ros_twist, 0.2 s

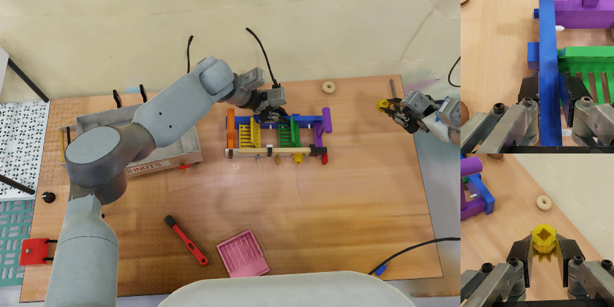R 535 -400 181, 66 32 -68, 69 -61 39, 22. L 579 -169 48, -3 -70 -71, -100 4 0, 16. Camera 101 26 965, 38 -2 -92, -6 -100 0

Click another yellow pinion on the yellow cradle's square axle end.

right_twist: {linear: {x: -0.115, y: 0.234, z: 0.066}, angular: {x: -0.76, y: -0.56, z: 0.74}}
right_gripper: {position: 0.000}
left_twist: {linear: {x: 0.000, y: 0.000, z: 0.000}, angular: {x: 0.00, y: 0.00, z: 0.00}}
left_gripper: {position: 0.000}
